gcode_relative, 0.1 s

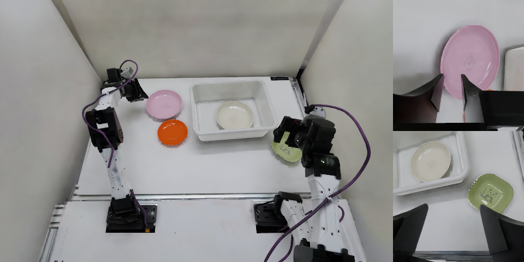R 248 -315 246, 86 1 -50, -9 -98 -18, 87. L 571 307 85, 61 -42 -67, -2 -85 52, 28. Camera -178 31 967, 52 0 -85, -1 -100 -1

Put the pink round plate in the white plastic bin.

T2 G91 G1 X0.0 Y1.3 Z-2.1 A-0.2 B0.1 C-0.1 S28.0
